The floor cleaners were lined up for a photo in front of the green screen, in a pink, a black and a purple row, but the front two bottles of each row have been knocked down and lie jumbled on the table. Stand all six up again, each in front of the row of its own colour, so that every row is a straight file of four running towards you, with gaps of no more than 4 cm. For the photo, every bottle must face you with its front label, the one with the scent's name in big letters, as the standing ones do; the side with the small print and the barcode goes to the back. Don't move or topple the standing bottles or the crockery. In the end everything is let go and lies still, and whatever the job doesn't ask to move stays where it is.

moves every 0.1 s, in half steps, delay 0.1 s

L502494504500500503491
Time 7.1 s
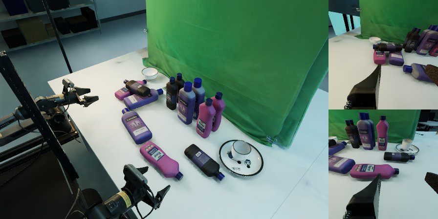C543 R492658337565535568573498431099 L409654449577523559563486423100

L504488508501500508491
L515470517501502518495
L526452526503504525500
L541446538504508534500
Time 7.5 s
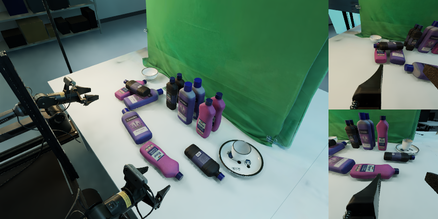C543 R492658337565535568573498431099 L410652451575532559564491424091

L554448545506512538500
L541464532506510528500
L545474533506514528500
L553482540504518534500
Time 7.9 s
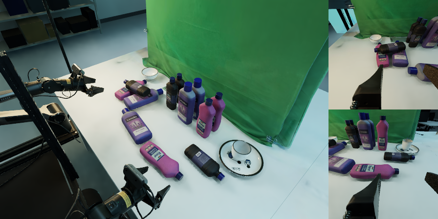C543 R492658337565535568573498431099 L417645457571543556560505420091

L564488545503524541500
L567494548503526541500
L566504545502526540500
L566510545500526538500
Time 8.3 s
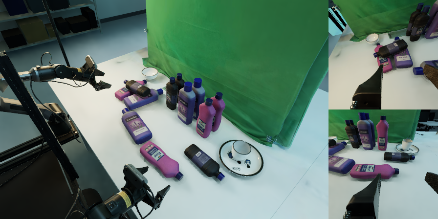C543 R492658337565535568573498431099 L428643464566558548545520413091

L563516543501530537500
L560520540503532538500
L558524536503534538500
L555524534501534534500
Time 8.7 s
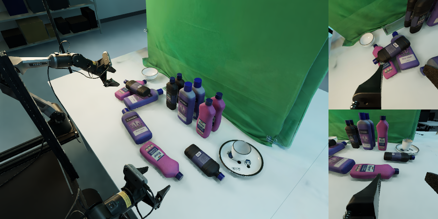C543 R492658337565535568573498431099 L439646472559571538526528407091

L551528533501536534500
L546530529501540534500
L543530526501540531500
L538528526501540531500
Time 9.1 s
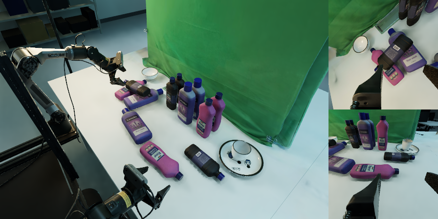C543 R492658337565535568573498431099 L447651477553581527499532405091

L534528525499540530500
L530528524499542530500
L516520512499528520500
L511518512498528519500
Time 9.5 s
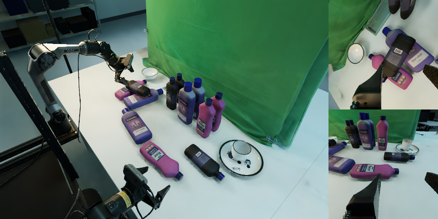C543 R492658337565535568573498431099 L453655481545588517475531408091

L511516512498530519500
L511514512499526517500
L508516509499526517500
L505514509498526516500
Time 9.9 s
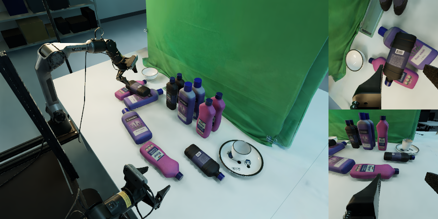C543 R492658337565535568573498431099 L455656484540591512460529413091

L507514508498528516500
L502510504497520513500
L501510506497522513500
L499510507496524515500
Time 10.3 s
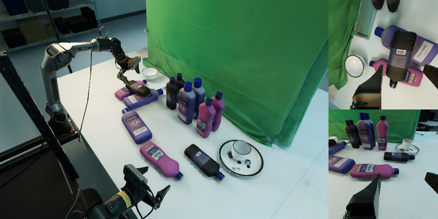C543 R492658337565535568573498431099 L456658486534594506446525420091

L499508504498520512500
L496508502497516510500
L496508502498512509500
L497506500498508506500
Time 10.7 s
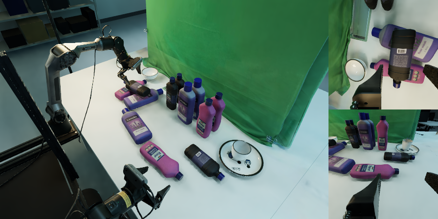C543 R492658337565535568573498431099 L457659487531595504438523425091

L496506499496504505500
L497504498
L497504498
L497504498
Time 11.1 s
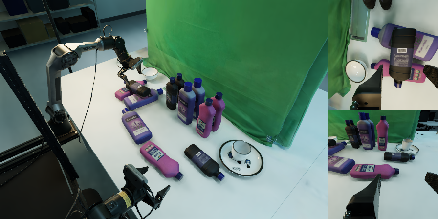C543 R492658337565535568573498431099 L456659487530595503436523426091

L497504498
L497502498
hold
hold
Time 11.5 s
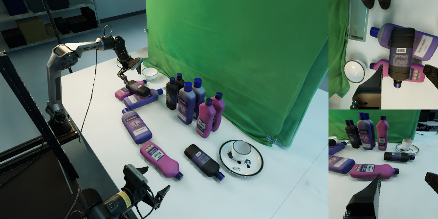C543 R492658337565535568573498431099 L456659487529596502436521426091

hold
hold
R505492504498500496500 L504518498496502502500
R512482507496500492500 L508534496492502504500
R528462520494498482500 L511550493489502507500
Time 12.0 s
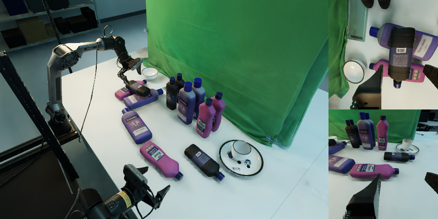C543 R492658338565536567573495432099 L456663487527596500435518426091

R543440529493498474500 L513556490489502507500
R542438528494498475500 L513544490492502504500
R545436536495496471500 L515538491493502502500
R549440544494496469500 L516538490
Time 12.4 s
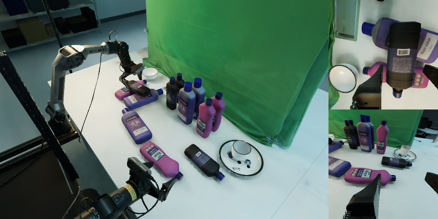C543 R498652342567532567573486433099 L456670486523597495435512425091

R554436548492494465500 L517540491497502500500
R552434557493492461500 L517536491497502500500
R549436564492488458500 L516534492
R538448555495490465500 L513526493
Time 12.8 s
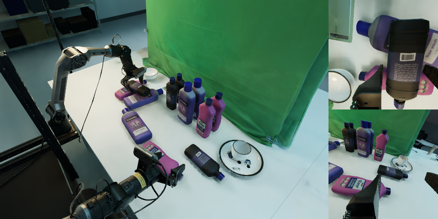C543 R506644350569524568572470437099 L457675486521597493434509426091

R525450558496486461500 L512516494
R515450565495482458500 L511508493
R499444568498478455500 L508502493
R488440570500476452500 L508496493
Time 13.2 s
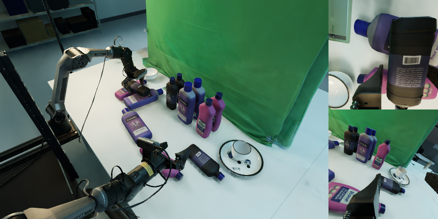C543 R508637361566511575569451446099 L458677486521597493434509426091

R473442563502474453500 L508496493500500497460
R463444560502472453500 L508498493500500497460
R452444554502470456500 L507498495500500497460
R445444550504470457500 L507498495500500497460
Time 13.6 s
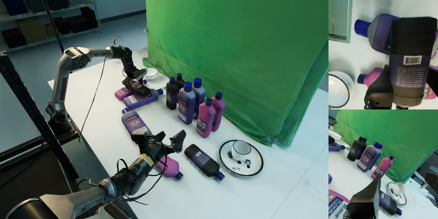C543 R503631368556498583563437455099 L458677486521597493434509426071

R435446543504468457500 L508498493500500497460
R430448539504468457500 L507498495500500497460
R424450534505468458500 L507486495
R421450529507468459500 L508474493501500496490
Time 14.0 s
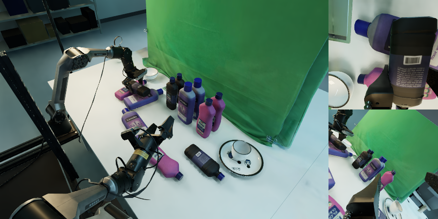C543 R492624374539487591555424466099 L458677486521597493434509426071

R417452521508470458500 L508454493503500492490
R415456517508470458500 L508432493507498491490
R414458508508470458500 L511408480507494485490
R412456501511470457500 L512390469506488479490
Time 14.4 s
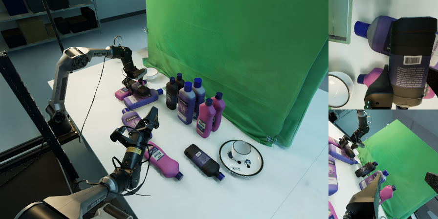C543 R479620377519480596543414473099 L458673484522597493434510425071

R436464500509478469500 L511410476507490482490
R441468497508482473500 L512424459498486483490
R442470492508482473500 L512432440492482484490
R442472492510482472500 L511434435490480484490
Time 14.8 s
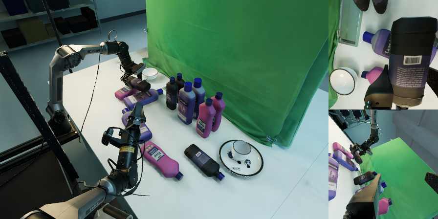C543 R469617377504475597532409475099 L459664478528596493440512421071

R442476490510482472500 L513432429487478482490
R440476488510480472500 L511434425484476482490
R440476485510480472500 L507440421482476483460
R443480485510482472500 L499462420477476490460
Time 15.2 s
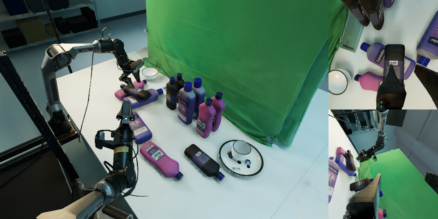C543 R460615375490473596521405476099 L461654465537592489451510413033

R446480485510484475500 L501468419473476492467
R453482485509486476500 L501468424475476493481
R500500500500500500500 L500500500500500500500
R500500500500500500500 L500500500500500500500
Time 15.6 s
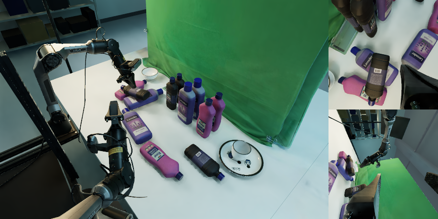C543 R454614373480473594512404475099 L461650454542589482460500408000

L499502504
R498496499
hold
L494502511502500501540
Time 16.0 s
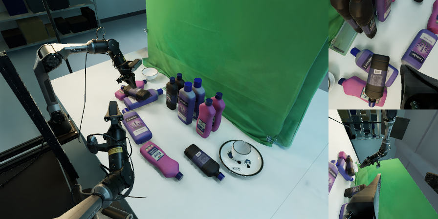C543 R454614373481472594512404474099 L461650454541589482458501409006

L493506518504502501540
L487514538510506500540
L481524559513510500540
L477532574514514501540
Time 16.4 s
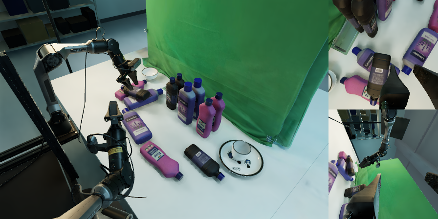C543 R454614373481472594512404474099 L460651458542589484457504410061

L480534576515514504529
L484530569513512503513
L490518548510508503500
L490512541509506502500
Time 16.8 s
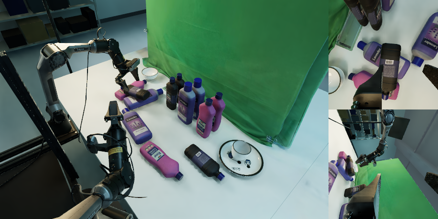C543 R454614373481472594512404474099 L457656468539591486451508413090

L492510539506506502500
L490512538506506502500
L489512533505506504500
L492510527505506504500
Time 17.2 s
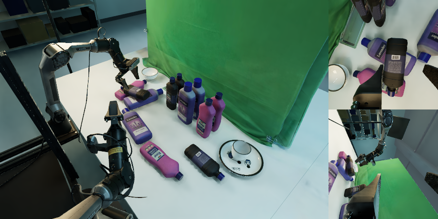C543 R454614373481472594512404474099 L456657473539591487450510414090

L493508522505504504500
L489510520502504504500
L488510521502504504500
L487510523501506506500
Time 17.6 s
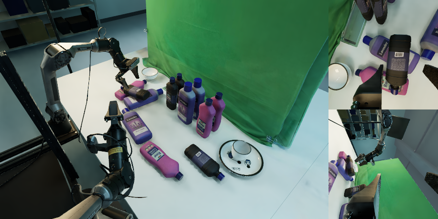C543 R454614373481472594512404474099 L455658476539591488449510415090

L490508515502504504500
L493506509
L493504505
L493504505
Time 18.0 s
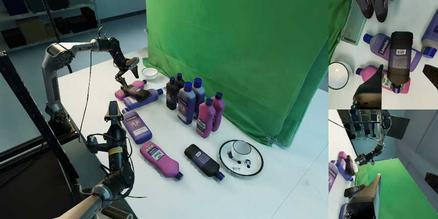C543 R454614373481472594512404474099 L455659477538592488448510415090

L493504505
L493504505
L496502502
hold
hold
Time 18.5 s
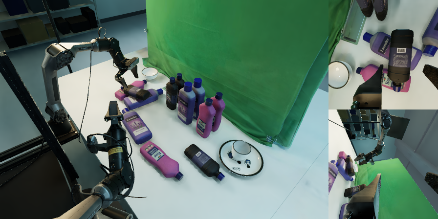C543 R454614373481472594512404474099 L454659478537592488447510416090

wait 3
L505516497496502502500
L511532493492506504500
L516550487488508506500
L519560482486508504500
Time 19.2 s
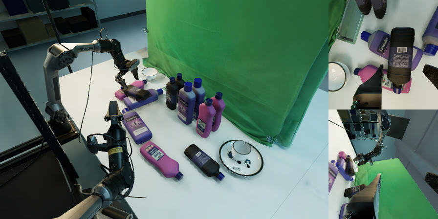C543 R454614373481472594512404474099 L454665478533593483445505417090

L523560477488506503500
L527558476490506503500
L526548477493504502500
L522540482
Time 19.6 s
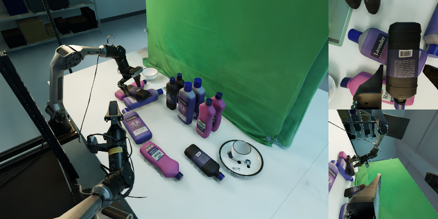C543 R454614373481472594512404474099 L456674475529593477442498419090

L517524488
L513512493
L508500496
L507494498
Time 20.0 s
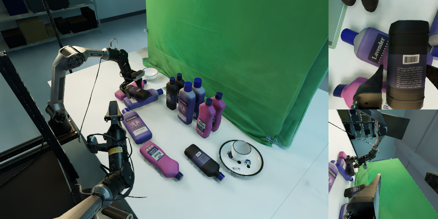C543 R454614373481472594512404474099 L457676474529593476442497419090

L507494498500498497460
L507496498501498496460
L508494499501498496460
L508496496500498497460
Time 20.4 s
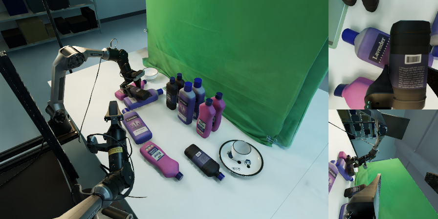C543 R454614373481472594512404474099 L457676474529593477442498419071

L507496495500498497460
L505496497500498497460
L508486496
L508474496501500496490
L507452495503498492490
L508430496505496491490
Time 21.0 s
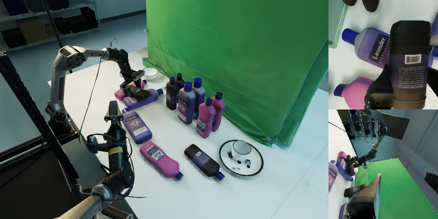C543 R454614373481472594512404474099 L457676474529593477442498419071

L512404482506490487490
L515388468505484484490
L519386441498476480490
L520394417486472479490
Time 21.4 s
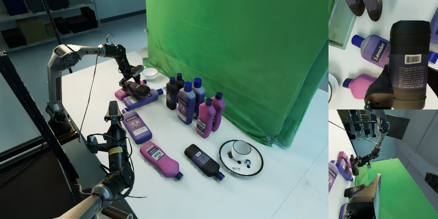C543 R454614373481472594512404474099 L459664470535592481448502414071

L518410407479472481490
L517422411477474484490
L515428417478476485490
L513444449486482486490
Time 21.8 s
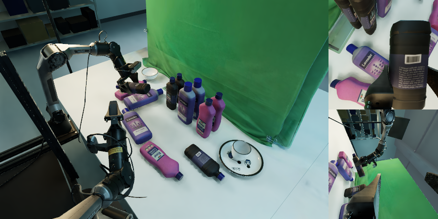C543 R454614373481472594512404474099 L460655454542587475461492408071

L513444449484482488490
L512440440482482488490
L512436430477478487490
L511430422473480486490
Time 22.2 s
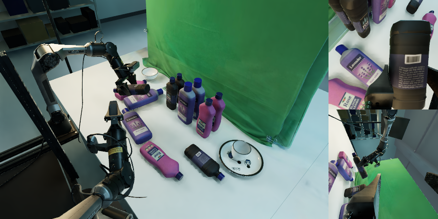C543 R454614373481472594512404474099 L460649443546583468470481407071

L509430421472480488490
L510432426473480489490
L509432425470480489490
L508430422467480489490
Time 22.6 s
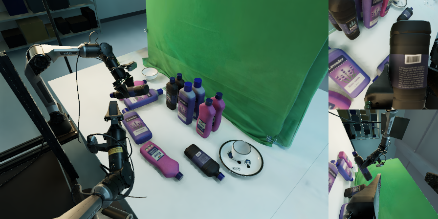C543 R454614373481472594512404474099 L460644432550578461478468408071

L509434431470482489490
L510426426467480489490
L511420419463478489490
L513412413456476488490
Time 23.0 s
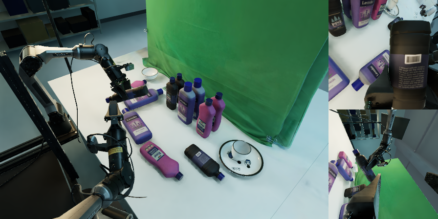C543 R454614373481472594512404474099 L460637419554570453487452413071

L514408412453476488490
L515404417453476488490
L514404422452476490490
L513402426451476491490
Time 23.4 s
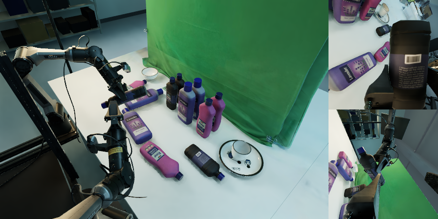C543 R454614373481472594512404474099 L461627404561556444499430429071

L510402429451478491490
L508402435452480493490
L506404441455480492490
L506410451457482494490
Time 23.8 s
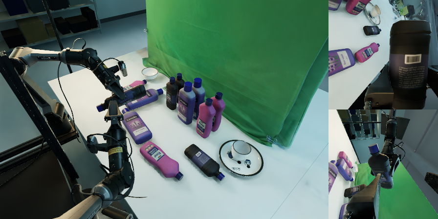C543 R454614373481472594512404474099 L462619394565545439506416446071

L504414457459484493490
L502422468468488492490
L500428477473490492490
L501438486482492491490
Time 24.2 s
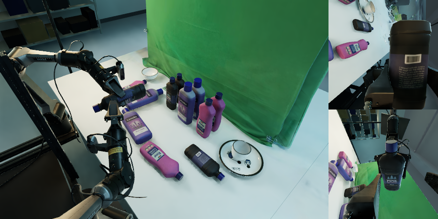C543 R454614373481472594512404474099 L462613387568536436512409461071

L502444491486492489490
L500448497492494488490
L500452500494496488490
L499452502494496488490
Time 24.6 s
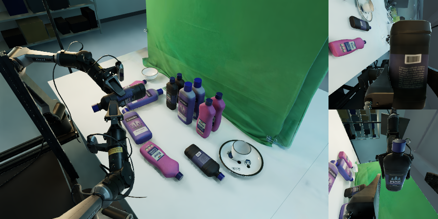C543 R454614373481472594512404474099 L462612386569534436513407465071

L499452502494498488490
L499452502496498486490
L499458502496498489490
L502470501499498492490
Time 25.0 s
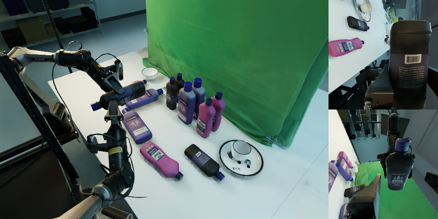C543 R454614373481472594512404474099 L462608386570530436510406467071

L503484502
L503496502
hold
hold
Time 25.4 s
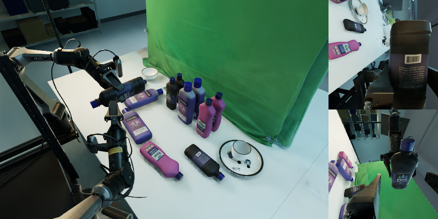C543 R454614373481472594512404474099 L462606386572528436508406467071

hold
R495488506502496494500
R489476514503494490500
R480466525506490487500
R480466535504490485500
R480476548504492488500
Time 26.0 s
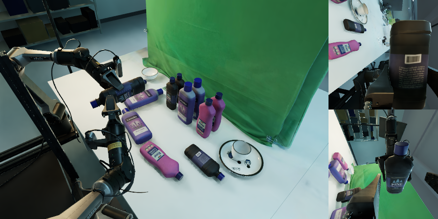C543 R451607377474469592508405470099 L462606386572528436508406467071

R479484555506494492500
R485494552505496497500
R492494542507498501500
R496496525506498502500
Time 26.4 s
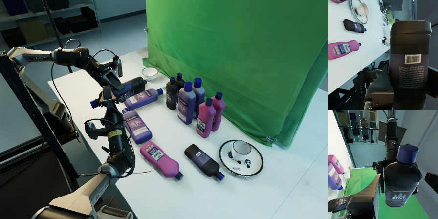C543 R449606384472468590507405469099 L462606386572528436508406467071

R498498512
R500498500
R501500496500500497500
R501502496500500497460
